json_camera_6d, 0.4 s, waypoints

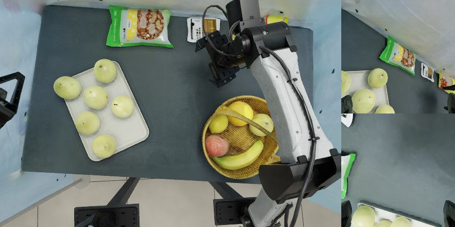R 103 -147 600, -36 -4 93, 45 87 21, 89. L -305 -48 378, 22 -76 61, 79 -23 -57, 92. Camera 711, 2 -10 -99
{"right": {"position": [0.103, -0.147, 0.600], "rotation": [0.817, -0.496, 0.294, 0.449, 0.867, 0.215], "gripper": 0.089}, "left": {"position": [-0.305, -0.048, 0.378], "rotation": [-0.567, -0.611, -0.552, 0.793, -0.226, -0.565], "gripper": 0.092}}

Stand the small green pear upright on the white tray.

{"right": {"position": [0.158, -0.120, 0.575], "rotation": [0.864, -0.458, 0.209, 0.434, 0.888, 0.151], "gripper": 0.090}, "left": {"position": [-0.305, -0.048, 0.378], "rotation": [-0.566, -0.612, -0.553, 0.794, -0.225, -0.565], "gripper": 0.093}}
